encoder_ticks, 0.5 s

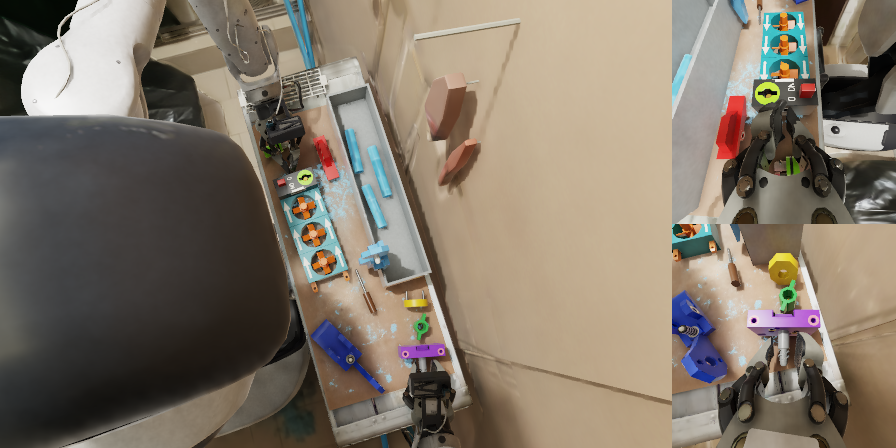R joints 0 -37 -53 -82 -41 -22 -32, 360 -196 31, 16 80 -57, 98 -19 0, 29. L joints 4 -25 64 -89 62 -10 51, 200 265 44, 8 -86 -50, -100 -9 0, 0. Camera 216 -62 1056, 5 18 -98, 97 -25 0
2053,1623,1442,1116,1585,1798,1684,29,2094,1769,2774,1036,2750,1940,2633,0

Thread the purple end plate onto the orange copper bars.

2051,1621,1443,1118,1587,1798,1684,0,2094,1769,2774,1033,2749,1941,2631,0
